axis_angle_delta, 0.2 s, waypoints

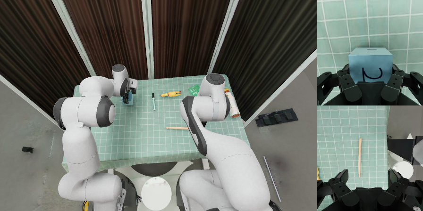R 326 -251 293, -2 1 -100, -100 1 2, 85. L 607 178 51, 1 0 -100, -100 5 -1, 66. Camera -89 -41 1178, 49 0 -87, -2 -100 -1

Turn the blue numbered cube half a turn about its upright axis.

left position: -0.3 0.0 1.1; rotation: 0.01 0.97 -0.24 0.7; gripper: 2.6
